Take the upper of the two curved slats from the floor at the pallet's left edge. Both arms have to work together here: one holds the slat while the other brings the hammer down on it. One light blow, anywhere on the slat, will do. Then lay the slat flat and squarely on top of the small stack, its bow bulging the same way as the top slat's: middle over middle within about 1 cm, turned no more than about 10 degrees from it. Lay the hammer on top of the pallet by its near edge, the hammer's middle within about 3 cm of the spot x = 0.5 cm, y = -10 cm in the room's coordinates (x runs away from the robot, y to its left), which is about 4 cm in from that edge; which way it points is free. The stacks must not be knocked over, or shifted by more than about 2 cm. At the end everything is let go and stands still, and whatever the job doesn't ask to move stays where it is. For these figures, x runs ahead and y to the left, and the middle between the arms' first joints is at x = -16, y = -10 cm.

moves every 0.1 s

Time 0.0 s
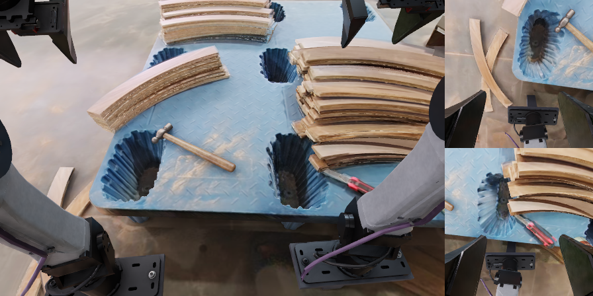C550 R564557362495588547600501510088 L426556350494589545600502509087

R489505501500497500500 L493509495502499500500
R477511501500494500500 L486518490503497501500
R466515501500491500500 L479525485506496501500
R460513501502490500500 L477520485510497502500
R460509502504490500500 L477518488514498503500
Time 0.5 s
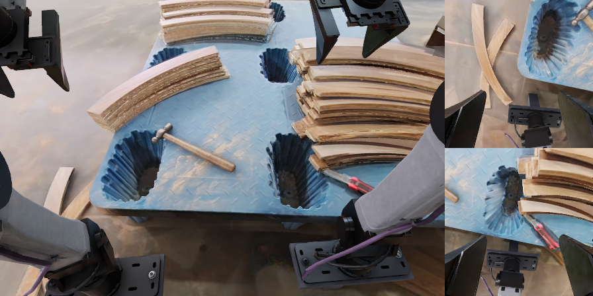C550 R552566362489591540598502522088 L419568343491590543598502518087

R474501502506495500500 L485508497512501503500
R475502503505495500500 L485510498512502503500
R471504502505494500500 L482513498512502503500
R463509501504491500500 L478522490512499502500
R472504501504494501500 L485512495511501503500
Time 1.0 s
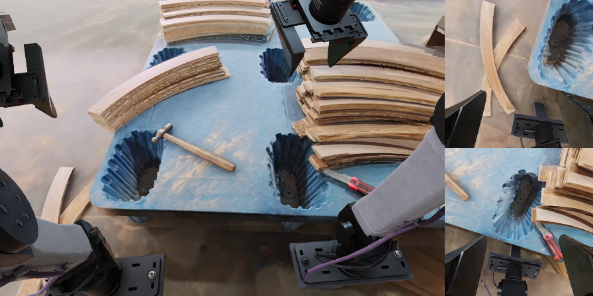C550 R539571361485591538594501535088 L411578336487587548597501524087

R473504503505495501500 L485510499512502504500
R470506504504494501500 L482512499512502504500
R463512503503491500500 L478520492512500504500
R472507503503493501500 L484512496510501503500
R472511505502494501500 L485510498511503504500
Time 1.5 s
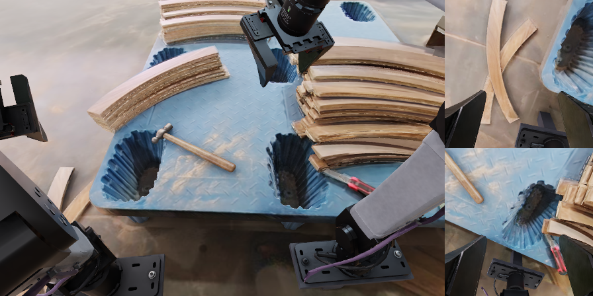C550 R527575361480590539589500546088 L404587331483583553595501530087

R468514506501493500500 L482511498512503505500
R460519506500491500500 L478520492512501505500
R469515505500493500500 L484512496510502505500
R471514506500494500500 L484512500511503506500
R468514505501493501500 L482513500512503507500
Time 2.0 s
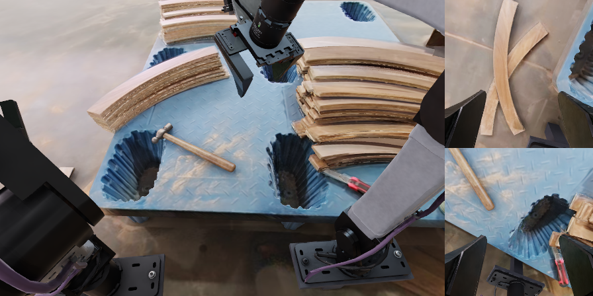C550 R515581362476591535583500556088 L397597326480579558594500534087

R460517505500490501500 L479522495512501506500
R469513504500493501500 L485513498509502505500
R469513504500493500500 L485513502509503506500
R466512505501491501500 L483518502509503506500
R457515504501489501500 L482531497509502504500
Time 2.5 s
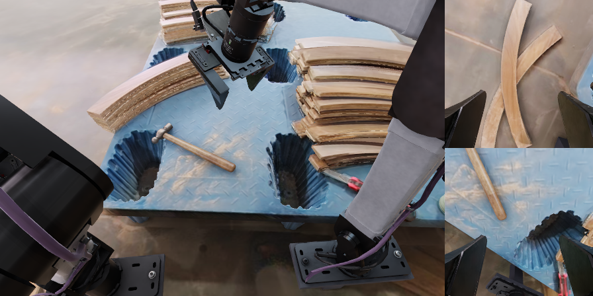C550 R503589361474592530575500566088 L391607321475575562592500538087

R467509505501491502500 L487522499507502503500
R466506508502491502500 L487520502508503505500
R462504508503490503500 L485521504508503506500
R454507508503487503500 L485532500508502505500
R463507504502489502500 L489522502507502504500
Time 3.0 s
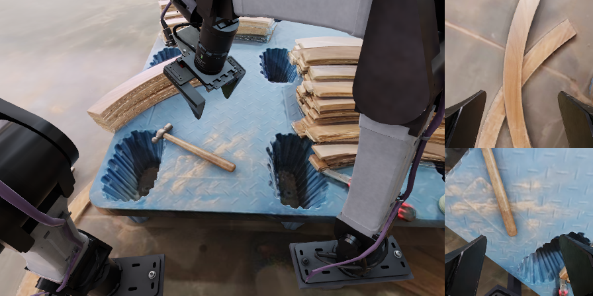C550 R490596362472592526568499574088 L387622318474573563591497541087

R466510504501489502500 L489520504507503506500
R465513505501489503500 L487521506507503508500
R458517505501487503500 L489533503506503506500
R465513503500489503500 L492523503505503504500
R470517502500491504500 L490519505506503506500
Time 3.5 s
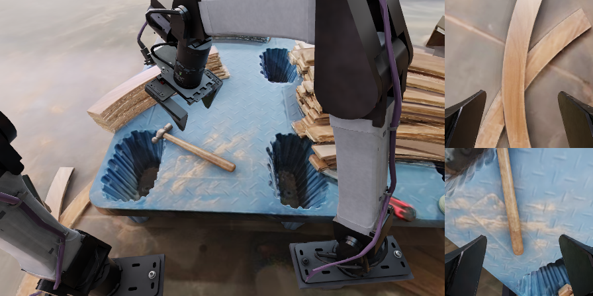C550 R480604363471593523560499580088 L385635317474572565591496541087

R476518503501493504500 L488517507506503508500
R477521504501494504500 L494524505505503506500
R480526500500493503500 L496522505505503504500
R484525498498494502500 L493511506505503506500
R487521497498495502500 L492506506505503506500
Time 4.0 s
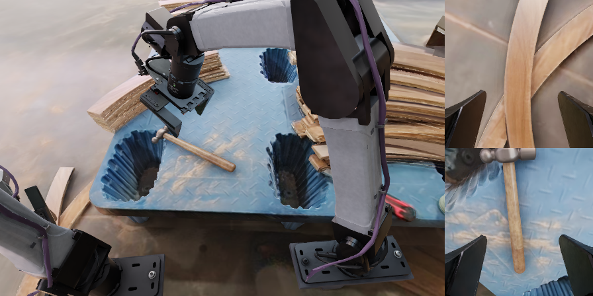C550 R475611365468592523557499582087 L384645317472570565591498541087

R489517498499496502500 L495505506505503505500
R491516497499496502500 L499507505504503503500
R492516496499496501500 L501507504504503502500
R492515496498496501500 L502506504503503502500
R492515496498496501500 L502506504503503502500
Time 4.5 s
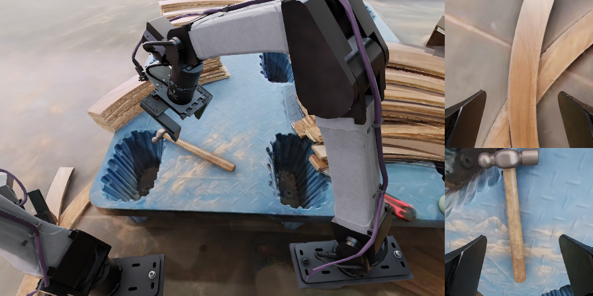C550 R474615365467592523556499583087 L382648317471569566591499541087

R493515496498496501500 L502506504503502502500
R493514495498496501500 L503505503503502501500
R494511495498496501500 L503502503503502501500
R494508495498496501500 L502499504503502501500
R494507495498496500500 L503499503503502501500
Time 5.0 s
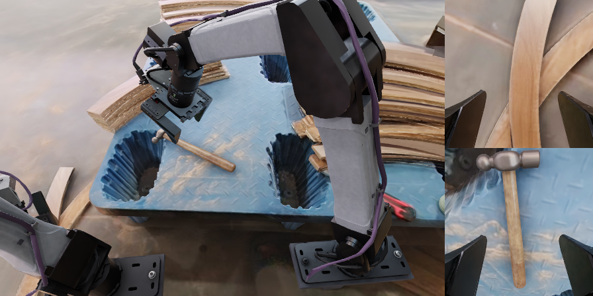C550 R474617365467591524556499583087 L382650317469568566591501541087

R494507494498496500500 L505500503503502500500
R495506494498497500500 L506500503503502499500
R495506495498497500500 L506501503503502499500
R495506495498497500500 L506500503503502499500
R495506495498497500500 L506500503503503499500
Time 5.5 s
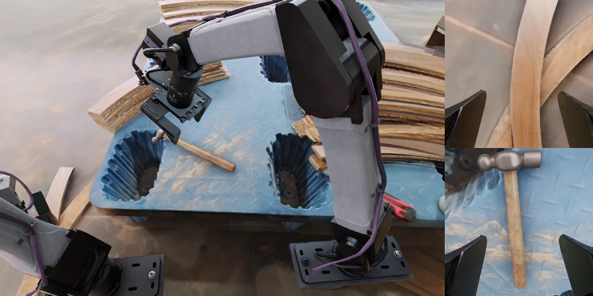C550 R473618365467591523556499583087 L381650317469568567591502541087

R495506495498497500500 L506500503503502498500
R495506495498497500500 L506500503503503498500
R496506495498497500500 L506500503503502498500
R496504496498497501500 L506500503502502498500
R497502498 L506500503502502498500
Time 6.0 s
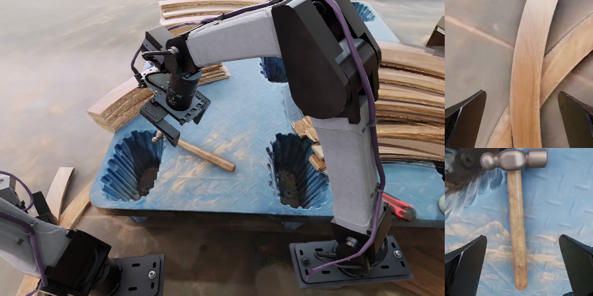C550 R473619364467592522555500584087 L382650317469568567591502541087

R498500499 L506500503502502498500
R498500499 L506500503502502498500
L506500503502502498500
L506500502502502499500
L506500502502502499500
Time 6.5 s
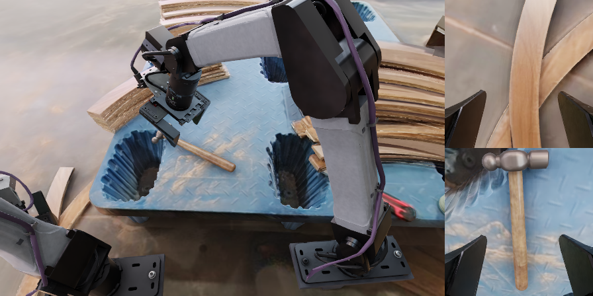C550 R473619364467592521554500584087 L382650318470567567592501540087

L505501501
L504501501
L503501500
L503501500
L503501500
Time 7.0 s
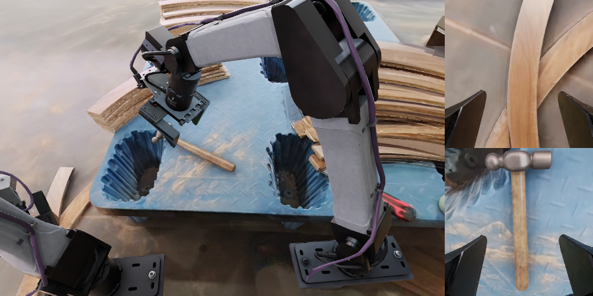C550 R472619364466592520553501585087 L382650318470567568592500540087

L503501500
L503501500
L503501500
L502501500
hold
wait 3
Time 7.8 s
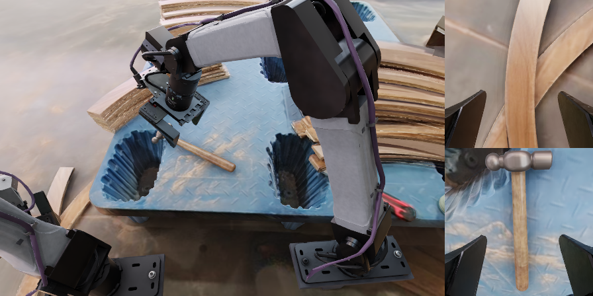C550 R472619364466592520553501585087 L383650318471567569592500539087

R499509500500500500460 L499509499500500500483
R499516499500500500460 L498515499500500500483
R500517499500500500477 L498514499500500500490
R501520497 L493510501
R500517497 L489506502501501505500
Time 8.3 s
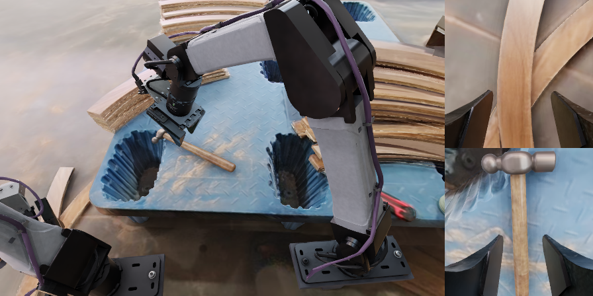C550 R472624364466592521553501585048 L385656318474569568592496539070

R499516498 L489507502501501505500
R500514497 L489505502501501505500
R500512497 L487502502501500505500
R500511496 L486502502501500505500
R500512496 L487503502501500504500
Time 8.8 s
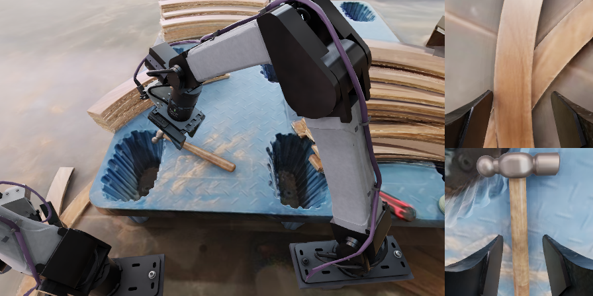C550 R472627364465591521553501585048 L386660317474568568592497538070

R500513495 L487504502501500504500
R501511495 L487501502501500504500
R500508495 L486499503501500504500
R500505495 L486497503501500504500
R501504495 L487497502501500504500
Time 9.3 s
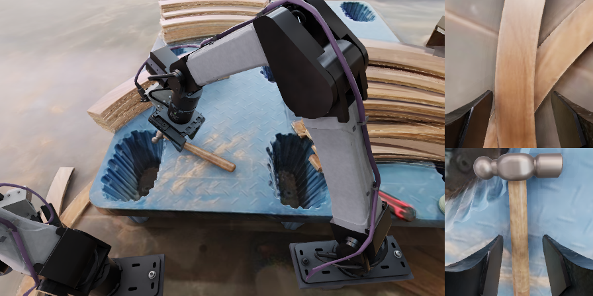C550 R471629364465591521553501585048 L385661318474568568593497538070

R501505495 L489497502501500503500
R502505494 L490498502501500503500
R502505494 L491498502
R502505494 L491498502
R502504494 L491498502
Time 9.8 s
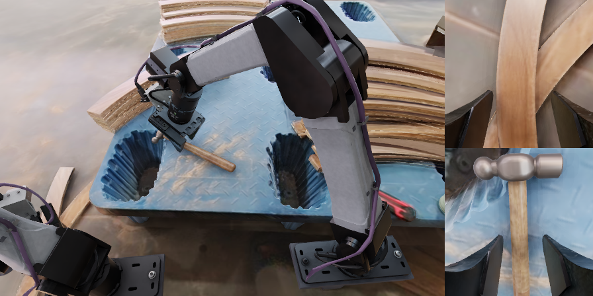C550 R471629364465591521553501585048 L385661318474568569593498538070

R501504494 L491498502
R501504494 L491498501
R501504494 L492498501
R502504495 L492498501
R502504495 L492498502
R502504495 L492498502
R502504496 L492498502
R502504496 L492498502
R501503496 L492498502
R501503496 L492498502
R501503496 L492498502
R502503496 L494499501
R502503496 L497499500
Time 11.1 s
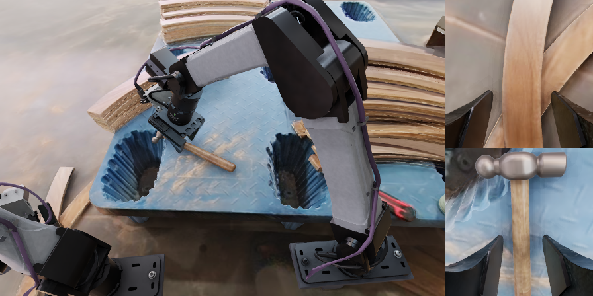C550 R471630364465591521553501585048 L383661318472567569593500538070

R502503497
R501502498
R501502498
R501502498
R501502498500500499460 L499500500500500500460
R501502498500500499460 L499500500500499500460
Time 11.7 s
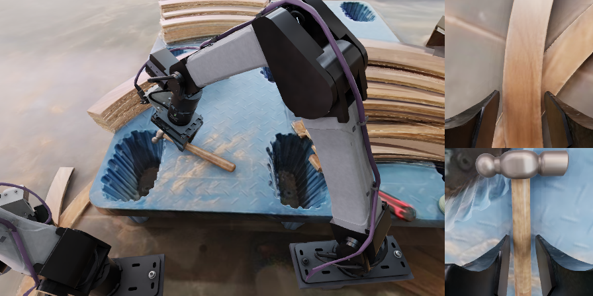C550 R471630364465591521553501585025 L383660318472567569593500538050

R501502498500500499470 L499500500500500500460
R501502498500500499481 L499500500500499500460
R501502498500500499481 L499500500500499500460
R501502498500500499481 L499500500500499500460
R502490500498502502490 L497490507500503500490
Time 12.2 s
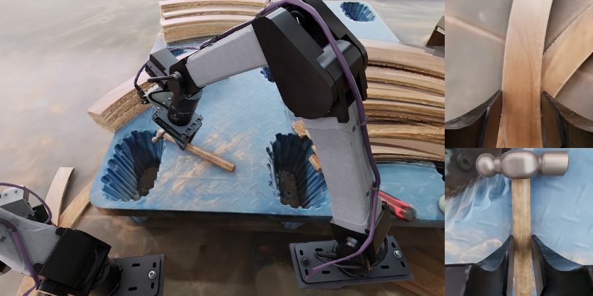C550 R471630364465591521553501585020 L383661318472567569593500538046

R502479501496503505490 L494479513500507500490
R502458505492506511490 L491461526500511500490
R501437506489508516490 L490446538500515501490
R501417511488511520490 L497442546500517498490
R497423511494509518490 L507464530499512495490
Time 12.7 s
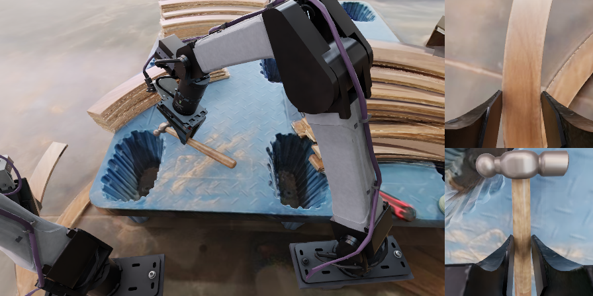C550 R473624366459591512558515580020 L374643331477563574597507524046

R496414508495509520490 L514469527497510492490
R496409504493509522490 L518468529496510491490
R496421502494507519490 L513469526498509494490
R498414505494508521490 L505457533499509498490
R500429502497506517490 L507472517498504497490
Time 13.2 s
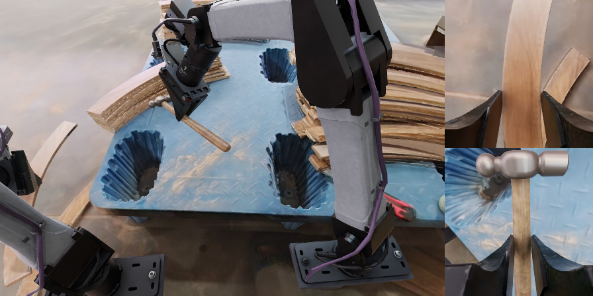C550 R472607369447584509562531572020 L376633342490566575599502511046

R500422503495507519490 L509465527498506497490
R500413505494508522490 L512456536498508497490
R499420504496507520490 L508461530499506498490
R500419507495508522490 L509455533499506499490
R502421506493508522490 L515455533498507498490
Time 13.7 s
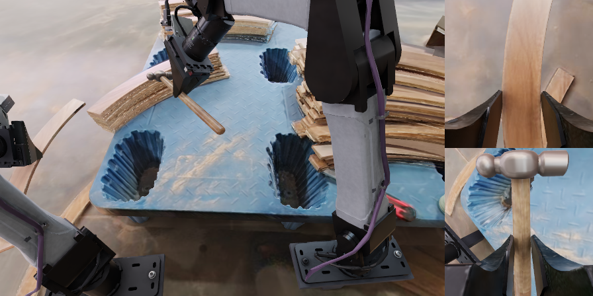C550 R472593374436577508564546562020 L378622355500565576600501499046

R503417509491509525490 L522450542497509498490
R501429507494507522490 L518460532498507499490
R502436507492507522490 L521465529497506498490
R501444506492506520490 L524473522495505496490
R499441509493505522490 L524471527496506497490
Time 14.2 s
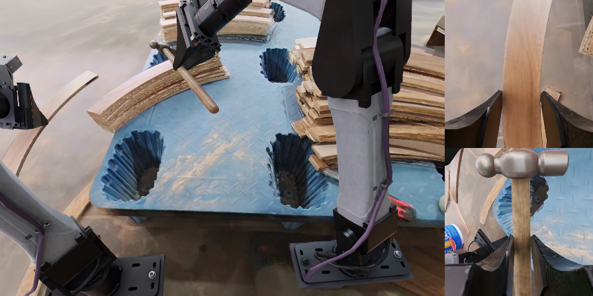C550 R474579380425565509561563548020 L384606371509564576599503485046

R501443514494505522490 L527473531496508498490
R500453510496504518490 L521486518495504497490
R498458513496503518490 L522490515494504496490
R498459515496503519490 L524489516494504497490
R499457519496504521490 L528484525495507498490
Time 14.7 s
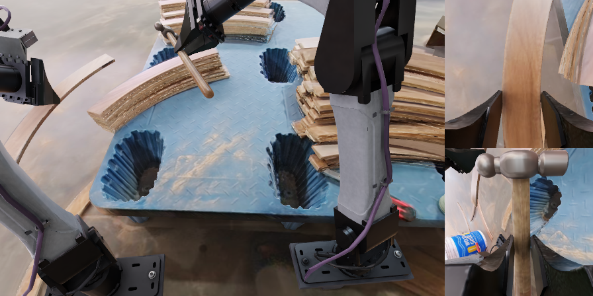C550 R475573385418556510556575536020 L392599382519565574597502474046

R500458516499503518490 L524486519496505499490
R501458517499503519490 L525488517496505499490
R500459518499503519490 L528490516495505498490
R501461521497504521490 L533489522496507498490
R502465516499503518490 L527490517496505499490
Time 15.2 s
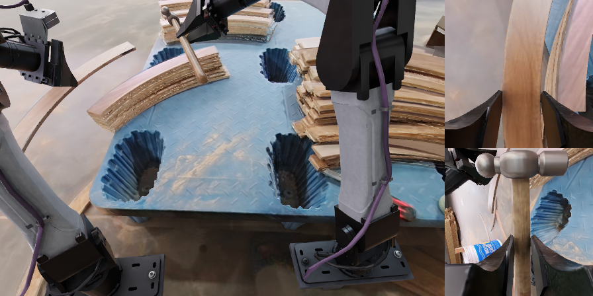C550 R476569393412545515548584526020 L403594392528565571593502462046

R503469517498503518490 L529492515496505499490
R503471518497502518490 L530494515496505499490
R504470522497503519490 L535494520496507499490
R504471517499502516490 L530495516497506499490
R506471517499502517490 L530496515497506500490
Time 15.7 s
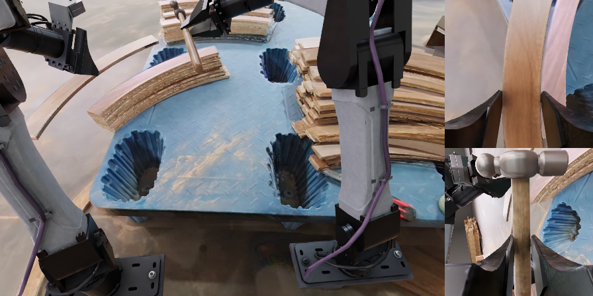C550 R477569401409535519539591516020 L415592401536565567588501452046

R506470518498502518490 L531497514496506500490
R506469522498502519490 L537497519497507500490
R506471517500502516490 L531498515497506500490
R508472519500502516490 L532501513497506500490
R509472520499502516490 L530502515497505500490
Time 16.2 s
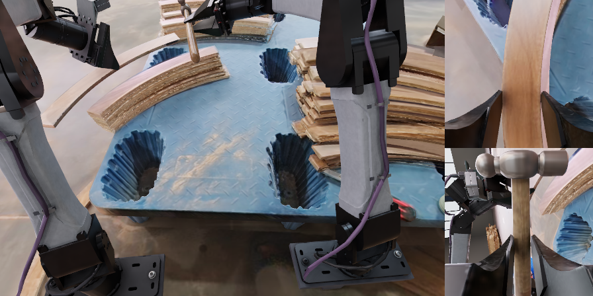C550 R478569409406525524527596505020 L427593408543565562582501442046

R509471524499503518490 L535502519497507500490
R509472518501502515490 L530501515497505500490
R510475521501503515490 L530502515497505500490
R511476522502502514490 L527503514497505500490
R511478523502502514490 L525504517497505501490
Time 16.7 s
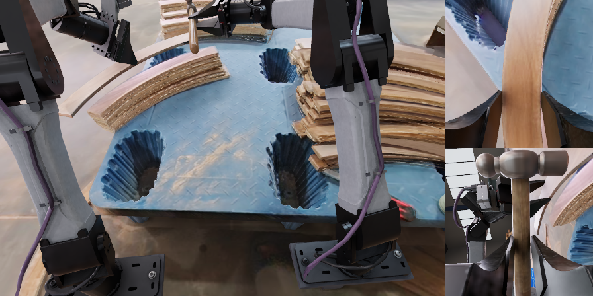C550 R480572419405515528514599495020 L437594416549565558576501435046

R511479522503502513490 L526505514497505501490
R511470517505502511490 L521504508497503501490
R509462513508501510490 L516503506497502501490
R508457511511500509490 L512501506498502501490
R508458510512500508490 L510501507
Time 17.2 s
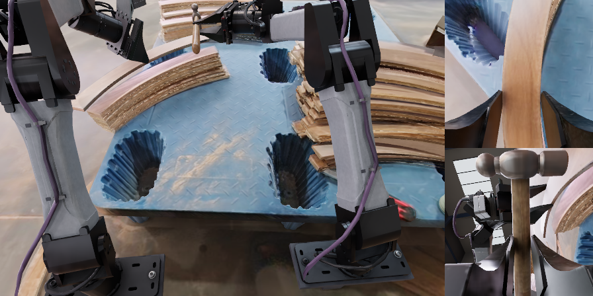C550 R481577425406511531508599488020 L443597422552565555572501431046

R509463509511500507490 L510502505
R509467508509500506490 L511502504497501501490
R509468508509500506490 L511501505497502501490
R509468508509500506490 L511501505498502501490
R509466507509500506490 L509501502497501501490
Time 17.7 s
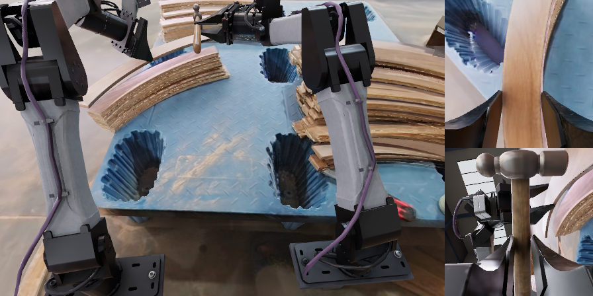C550 R482579428406509532505599487020 L445598425553565554571501430046

R508464505510500506490 L508501498497501501490
R508462503510500505490 L507500498
R508461502511500505490 L506499497
R507461502510500505490 L506499498
R507462502510500504490 L506499498
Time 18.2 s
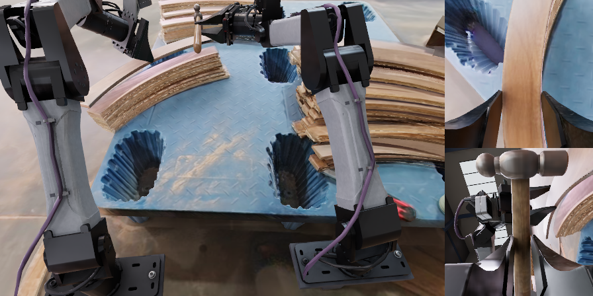C550 R482579428406508532504599487020 L446598425553566553571500429046

R508462502510500504490 L506499498
R508463502510500504490 L506499498
R507463502510500504490 L506499498
R507463502510500504490 L506499498
R507463502510500504490 L506499498
R508463502510500504490 L505499499
R507462502510500504490 L503499499
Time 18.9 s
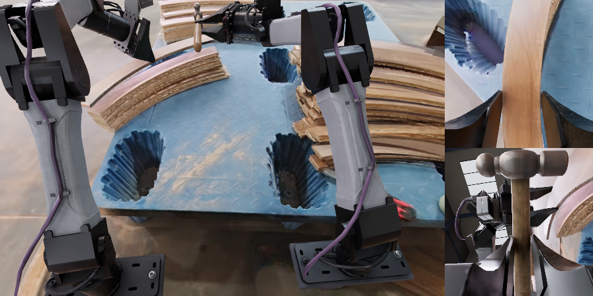C550 R482578428406507532504599488020 L447598425554566553570499429046

R507466501509500504490 L502499499
R506470500508500503490
R505472500507500503490 L502500499
R505473500507500503490
R505473500507500503490
R505473500507500503490
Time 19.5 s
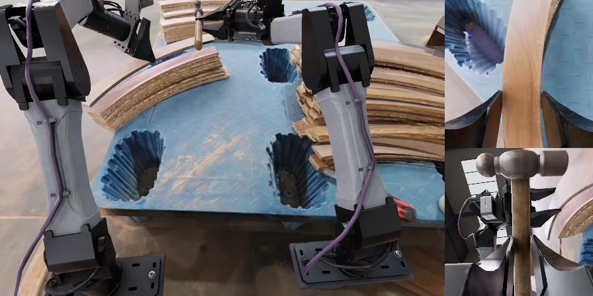C550 R482577429406506532503599490020 L447598424554566552570499429046

R505473500507500503490
R505473500507500503490
R505475500507500503490
R503479499506500502490
R502485498504500501490
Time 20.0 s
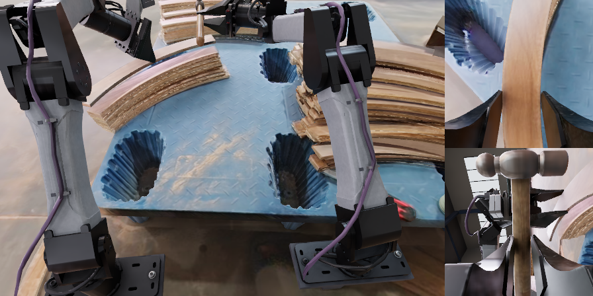C550 R484573429405503532501600494020 L447598424553567552570499429046

R500488498
R500489498
R500489498
R500489498
R494539499
R488590499
R489589499
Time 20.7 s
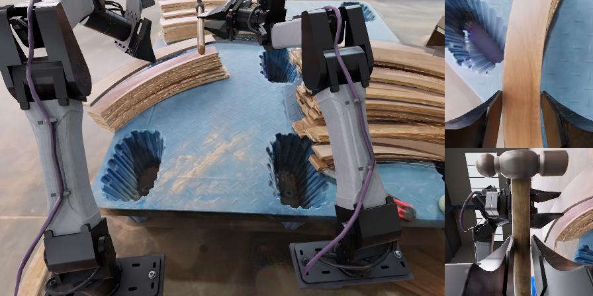C550 R484580429405499532499600501020 L447598424553567552570499429046

R492577500495501499490
R493510498495501499490
R493445497 L500496502
R493420497 L500495502
R493401496 L500495502
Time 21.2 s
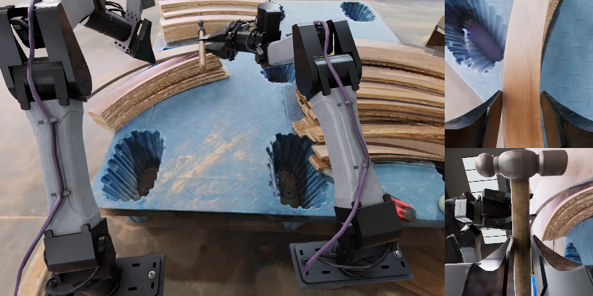C550 R483588431405503532501600493020 L447598424552568551571499429046

R494403494503501501490 L500497501
R494419492 L500497501
R494452492 L501497501
R494479494495501499490 L500498501
R493492495493501498490 L500497501
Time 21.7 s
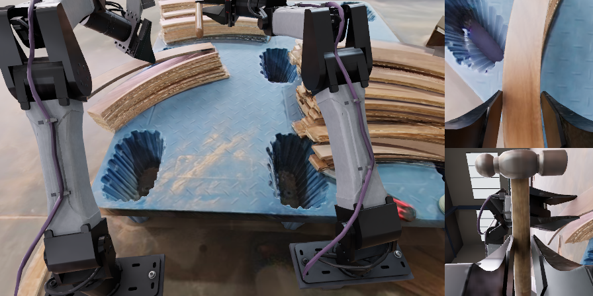C550 R483567431405499532499600499020 L447598424552568551571499429046

R493492494495501498490 L500497501
R494489494497501499490 L500497501
R494487494 L500497501
R494486494 L501497501
R494486494 L500498501
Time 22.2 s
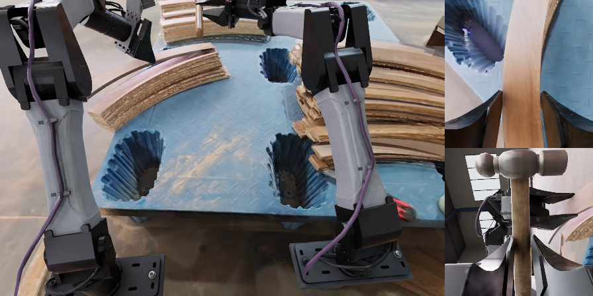C550 R483568431405501532500600496020 L447598424552568551571499429046

R493486494 L500497501
R494486495 L500497501
R496486496 L501497501
R498486497 L500497501
R500485497 L500497501
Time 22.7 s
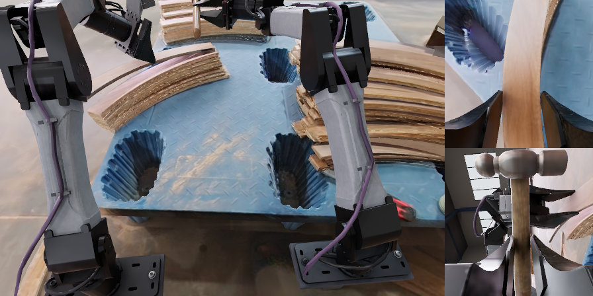C550 R481568430405502531501600494020 L447598424552568551571499429046

R500485498 L501497501
R500485498 L501497501
R500485498 L501497501
R500485498 L500497501
R500485498 L500497501
R500486498 L500498501
R500489498 L501497501
R499495499 L501498501
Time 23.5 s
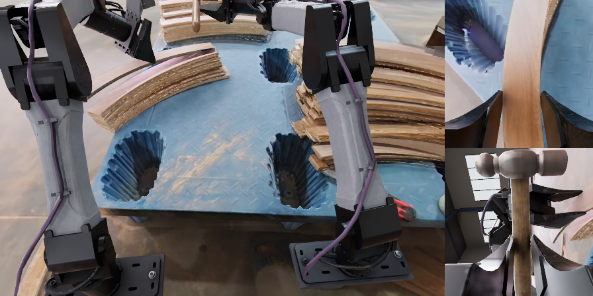C550 R482564429405501532500600496020 L447598424552568551571499429046

L500498501
R499505501 L500497501
R499505501 L501497501
R499505501 L500498501
R499507493502498497490 L501498501502500498490
R500509484504496494490 L502498502503501498490
R501513470508492489490 L503499502504501497490
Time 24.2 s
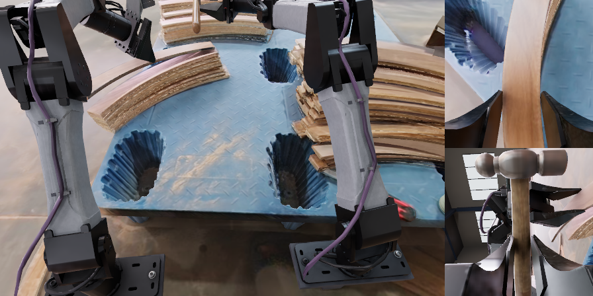C550 R482564428405503532503600498020 L447598425552567552570500429046

R502515459512489485490 L504501500504502495490
R500514465510489488490 L504500499503502496490
R500518460510486487490 L505494500504502495490
R501525456510485485490 L505491500505502495490
R501529463506487488490 L505493498504501495490
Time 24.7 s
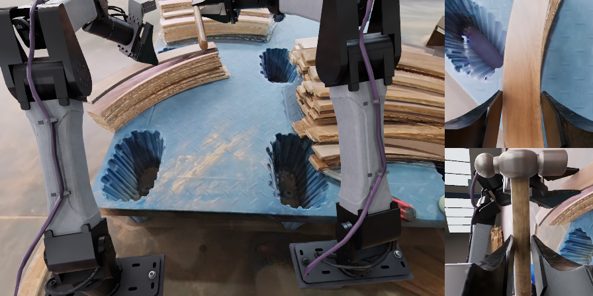C550 R483563416404514525519597515020 L449601426556564552569499427046

R502530459506485487490 L505492498505501495490
R502530455508484486490 L504488499506501495490
R502528460505485489490 L503485498506501496490
R503528455505485488490 L501485497505500497490
R503531452507484487490 L500486496504500498490
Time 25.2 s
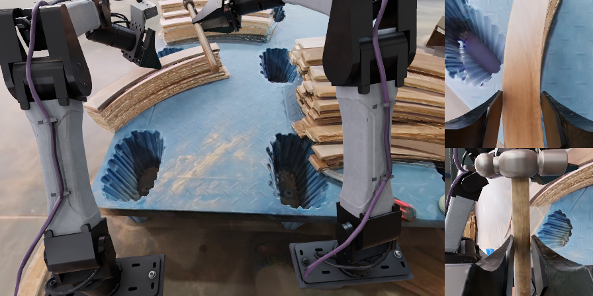C550 R483568403405527516531590531020 L450605426559561553568499426046

R503530459504486489490 L500485495503500498490
R503533458505486488490 L499487495503500498490
R504536456505485488490 L499490495503499498490
R505535460503487489490 L499490495503499498490
R504536458504487489490 L499491495
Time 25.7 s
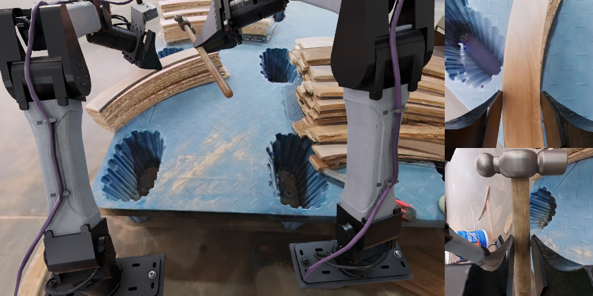C550 R484575390409541509540579546020 L450605427559560554567500426046

R504537457505486488490 L499494494
R504535460504487489490 L499495494
R504536459504486489490 L499496494
R505539458505486488490 L499497494
R505538461503488489490 L499498494
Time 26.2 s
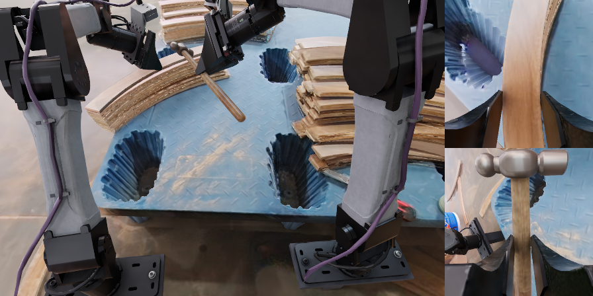C550 R486584377416554504545565561020 L450605427559559555567501426046

R504539460504487489490 L499498494
R504539459505487488490 L499498494
R505537463504488489490 L499498494
R504537463505487489490 L499498494
R504538464506487488490 L499498494
